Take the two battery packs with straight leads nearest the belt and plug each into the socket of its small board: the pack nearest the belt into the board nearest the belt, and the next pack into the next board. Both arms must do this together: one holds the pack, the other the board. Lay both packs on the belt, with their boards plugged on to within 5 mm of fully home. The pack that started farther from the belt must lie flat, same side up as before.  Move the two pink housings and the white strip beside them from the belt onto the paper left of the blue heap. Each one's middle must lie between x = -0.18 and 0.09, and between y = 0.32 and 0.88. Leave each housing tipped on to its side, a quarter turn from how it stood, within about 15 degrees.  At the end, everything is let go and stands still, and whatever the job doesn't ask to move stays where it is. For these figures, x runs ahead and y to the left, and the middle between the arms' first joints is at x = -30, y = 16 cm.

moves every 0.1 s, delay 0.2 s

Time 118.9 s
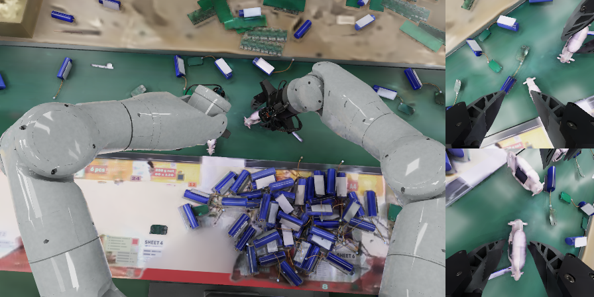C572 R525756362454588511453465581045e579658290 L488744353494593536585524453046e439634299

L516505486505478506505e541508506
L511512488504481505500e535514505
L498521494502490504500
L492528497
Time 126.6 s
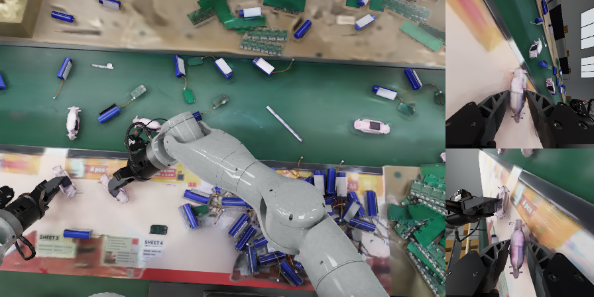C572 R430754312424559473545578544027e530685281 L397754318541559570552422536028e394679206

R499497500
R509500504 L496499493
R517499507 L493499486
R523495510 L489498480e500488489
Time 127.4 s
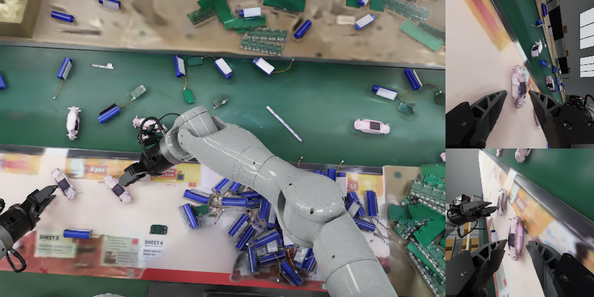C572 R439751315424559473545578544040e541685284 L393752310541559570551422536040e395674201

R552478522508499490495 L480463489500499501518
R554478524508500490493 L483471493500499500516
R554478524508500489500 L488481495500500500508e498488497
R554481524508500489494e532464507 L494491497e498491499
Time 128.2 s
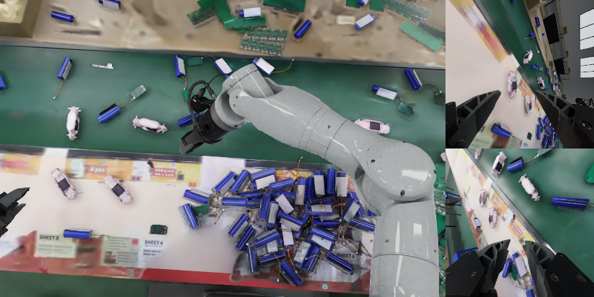C572 R481736332445582486564552556028e572664291 L384735304540559570552422536063e395666195

R558504524508500487500e516473497
R557509523507500488500e512478497
R558512524508500488500
R558516523508500488500
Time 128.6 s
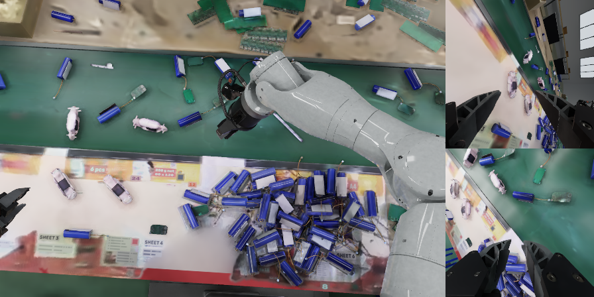C572 R504737341461592496572533561025e580655290 L384735304540559570552422536063e395666195

R555518522507501488500
R554519522507501489500
R553519522507500489500e503493499
R541523516505501492500e497496501
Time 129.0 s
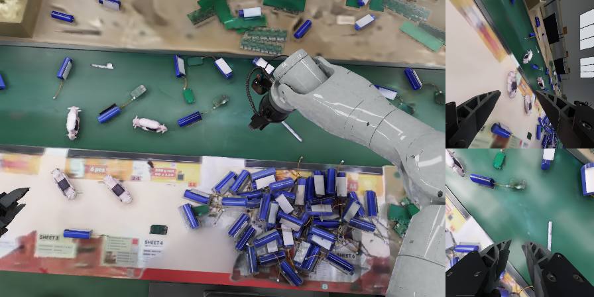C572 R527744351478597507576513564025e584652289 L384735304541559570552422536063e395666195

R530525512504500493500
R515525504501500496500
R504524499
R499514498
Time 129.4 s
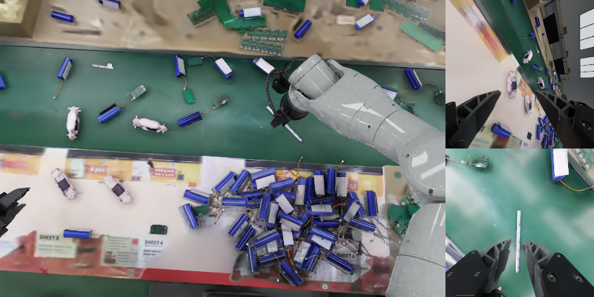C572 R543753357488598514577500564025e583652289 L384735304541559570552422536063e395666195

R500505498
hold
hold
R500503499
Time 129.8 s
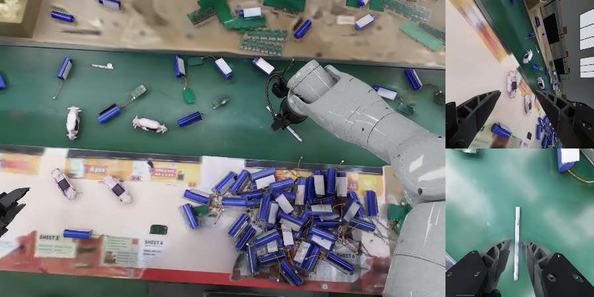C572 R543758357489598513577500564025e582655289 L384735304541559570552422536063e395666195

R500505499
R500507499
R500507499
R500504499500500500476e495494502
R500504497500500500476e494492502
R500500500500500500489
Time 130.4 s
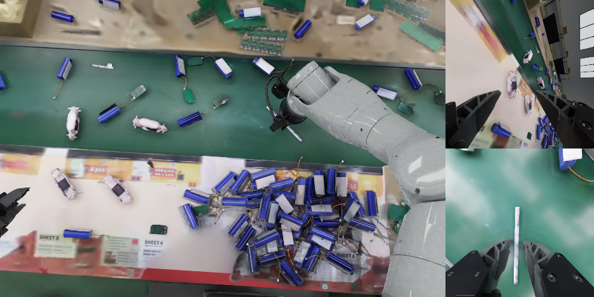C572 R543759357489598514577500564018e581655290 L384735304541559570552422536063e395666195

R500500500500500500500
hold
hold
hold
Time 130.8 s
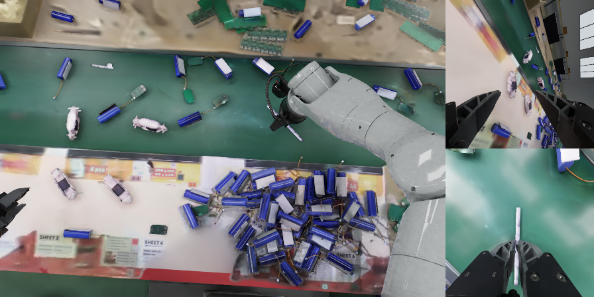C572 R543759358488598514578500563005e580653290 L384735304541559570552422536063e395666195

hold
R500494499
R500488499
R499479501
R499474502
R499477503
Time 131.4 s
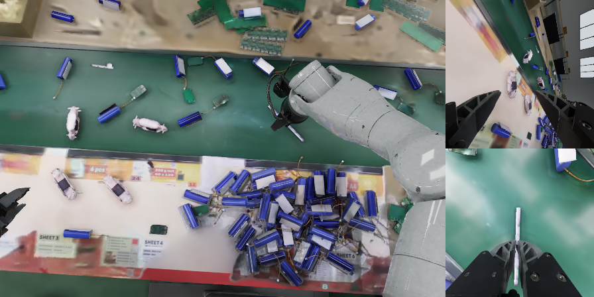C572 R543757357488598514578500563005e581652290 L384735304541559570552422536063e395666195

R499482503e497482500
R498490501e496487501
R501496501
hold
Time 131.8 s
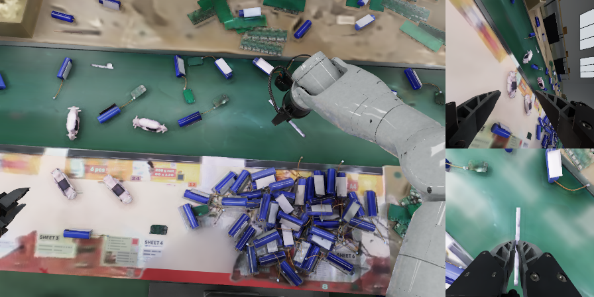C572 R543749357487598514578501562005e582646289 L384735304541559570552422536063e395666195

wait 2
R492495496
R483491491
R467484484
R458479480500501501496
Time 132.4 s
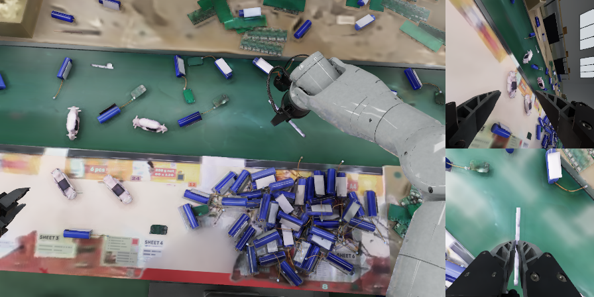C572 R542748357489598514578500563005e582644289 L384735304541559570552422536063e395666195

R451476476e486478501
R449475474e480475502
R450477474501499499496
R448481473
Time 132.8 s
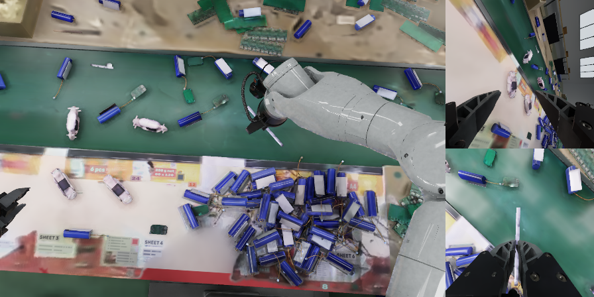C572 R527741349487598514580502560005e579639289 L384735304541559570552422536063e395666195

R445487472501500500496
R445493472
R445501471
R445507471500500500496
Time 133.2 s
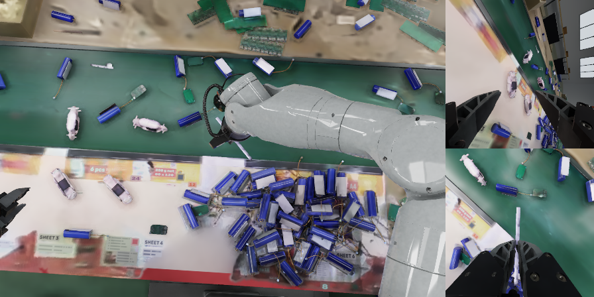C572 R503734337489598515581500559005e567632291 L384735304541559570552422536063e395666195

R447515471
R448520472e464526504
R449523472499500500496e466534503
R446525469
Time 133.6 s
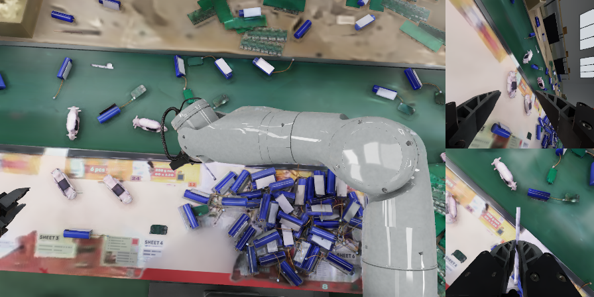C572 R482738326490598516581499558005e551635292 L384735304541559570552422536063e395666195

R450527471499501502496
R455528474e468542493
R474529484e482543495
R487530488497501501496
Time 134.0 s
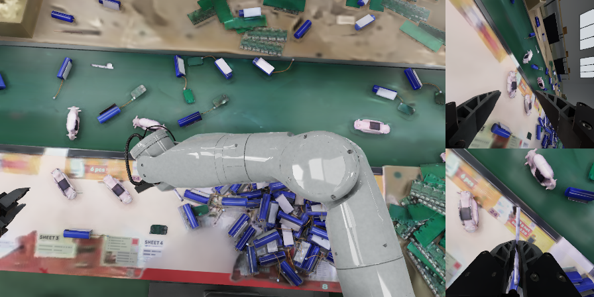C572 R462748316490598517582499558005e537647292 L384735304541559570552422536063e395666195

R497521496
R499513498
R499506499e503513499
R499503499e504510500
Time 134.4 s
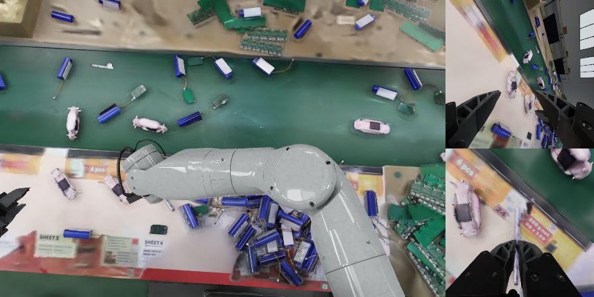C572 R457757313489598515582500557005e533659290 L384735304541559570552422536063e395666195

R498501498
hold
hold
R499499500500500501516
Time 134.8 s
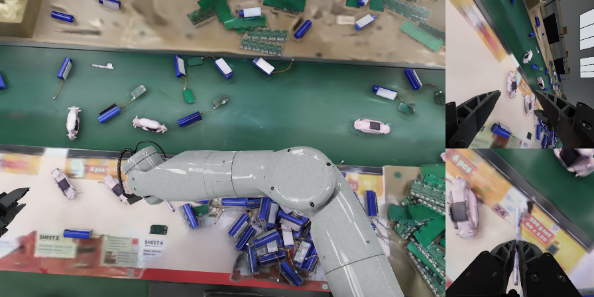C572 R458759313490598516582500557005e533661290 L384735304541559570552422536063e395666195

R499499500500500500516
R499500499500500500511
Re504508500
R500489500e508505502
R500479497
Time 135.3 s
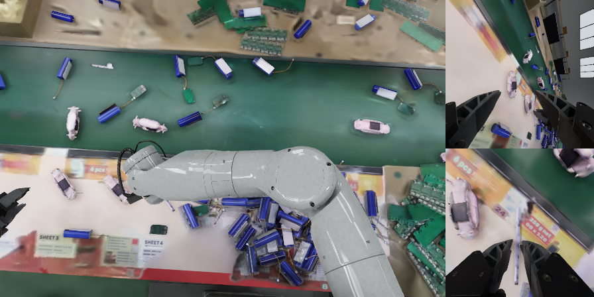C572 R457758313489598516582500557019e534661290 L384735304541559570552422536063e395666195

R499470500500500500511
R500466502501499500511
R500466503501499500526e510493504
R501468502501500500521e510496503
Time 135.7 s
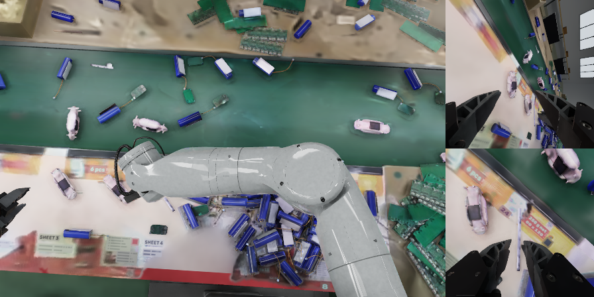C572 R457750312489598514582501557027e536660291 L384735304541559570552422536063e395666195

R499474499500500501525
R500476500501499501516
R501485502501500500508
R501494503
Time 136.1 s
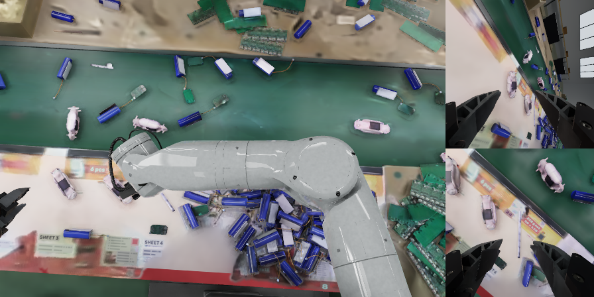C572 R457739311489598514582501557060e539656292 L384735304541559570552422536063e395666195

R501499503
R501499503
R501499502
hold
hold
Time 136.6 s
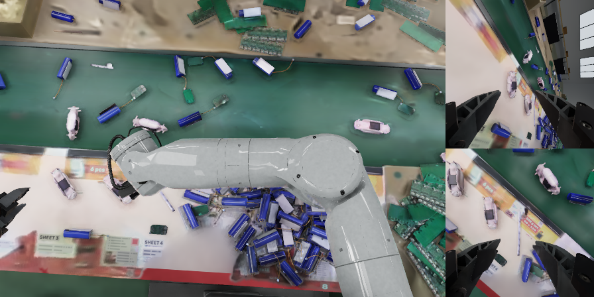C572 R458736312489598514582501557064e540655293 L384735304541559570552422536063e395666195

hold
hold
hold
hold
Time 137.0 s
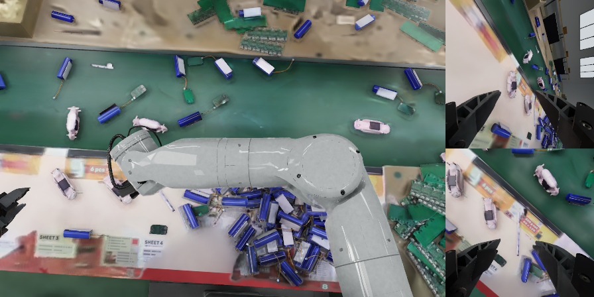C572 R458736312489598515582500557064e540655293 L384735304541559570552422536063e395666195

hold
hold
hold
hold
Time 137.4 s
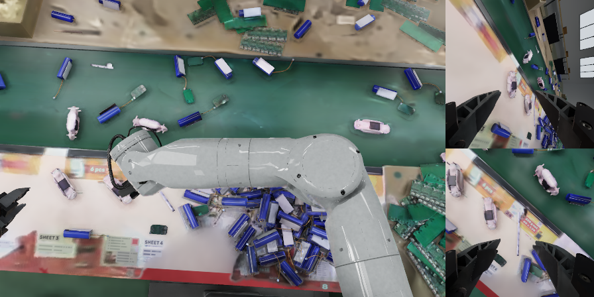C572 R458736312489598515582500557064e540655293 L384735304541559570552422536063e395666195

hold
hold
hold
hold
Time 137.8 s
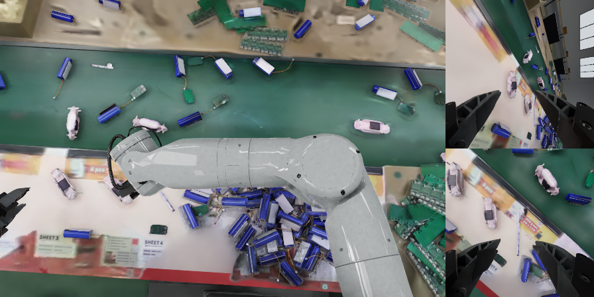C572 R458736312489598515582500557064e540655293 L384735304541559570552422536063e395666195

done
